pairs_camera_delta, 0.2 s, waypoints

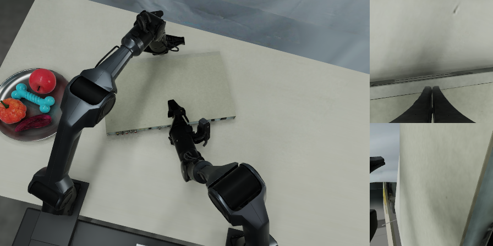R -38 -27 957, -30 -71 64, 3 67 74, 100. L -78 -244 990, 5 6 100, 99 -12 -4, 0. Camera 953, 11 -32 -94

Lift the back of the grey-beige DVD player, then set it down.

R: position x=+2 y=+23 z=+23 rotation rx=-5.5 ry=+1.8 rz=-1.2
